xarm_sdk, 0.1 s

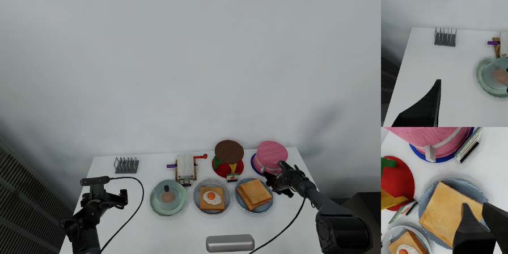R 344 -314 96, 34 1 -94, -68 -69 -25, 23. L 265 352 262, 70 4 -71, 5 -100 -1, 96. Camera -101 59 959, 70 -2 -71, -5 -100 -2
right.set_servo_cartesian([344.3, -313.8, 96.2, -164.8, -13.0, -47.8])
right.set_gripper_position(196)
left.set_servo_cartesian([265.2, 352.0, 262.4, -179.4, -44.8, 2.5])
left.set_gripper_position(818)

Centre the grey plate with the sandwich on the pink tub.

right.set_servo_cartesian([313.2, -315.6, 88.3, -159.0, -8.7, -49.9])
right.set_gripper_position(188)
left.set_servo_cartesian([265.3, 351.8, 262.4, -179.4, -44.8, 2.4])
left.set_gripper_position(816)
